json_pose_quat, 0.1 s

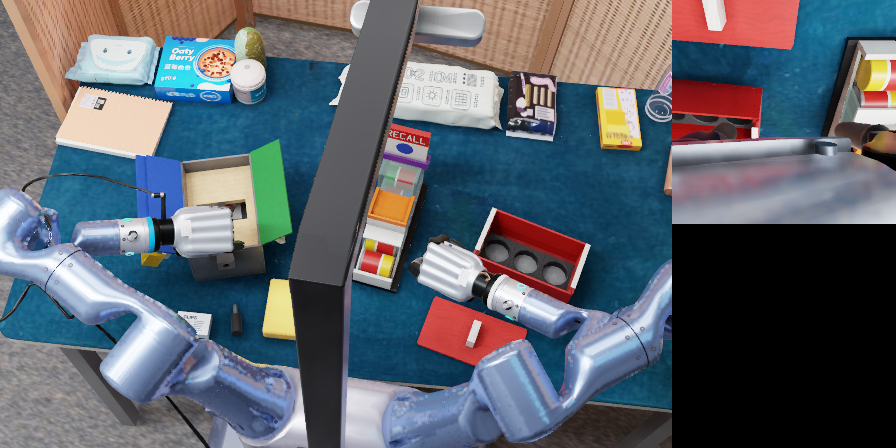R 318 -149 155, 42 -6 -91, 15 99 0, 76, tips -23 59 137, -29 153 136, -29 83 76, -47 87 73, -63 88 64. L 309 263 148, 12 -1 -99, 16 -99 3, 27, tips 32 84 133, 38 131 132, 36 85 76, 53 87 71, 71 91 66. Camera -339 -48 1463, 48 7 -87, 15 -99 0
{"right": {"position": [0.318, -0.149, 0.155], "rotation": [0.215, 0.074, 0.974, -0.016], "gripper": 0.076, "thumb": [-0.023, 0.059, 0.137], "index": [-0.029, 0.153, 0.136], "middle": [-0.029, 0.083, 0.076], "ring": [-0.047, 0.087, 0.073], "little": [-0.063, 0.088, 0.064]}, "left": {"position": [0.309, 0.263, 0.148], "rotation": [0.010, 0.995, 0.081, 0.061], "gripper": 0.027, "thumb": [0.032, 0.084, 0.133], "index": [0.038, 0.131, 0.132], "middle": [0.036, 0.085, 0.076], "ring": [0.053, 0.087, 0.071], "little": [0.071, 0.091, 0.066]}}

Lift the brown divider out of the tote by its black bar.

{"right": {"rotation": [0.215, 0.074, 0.974, -0.015], "gripper": 0.082, "thumb": [-0.023, 0.060, 0.137], "index": [-0.029, 0.152, 0.136]}, "left": {"position": [0.341, 0.267, 0.151], "rotation": [0.005, 0.993, 0.102, 0.066], "gripper": 0.025}}
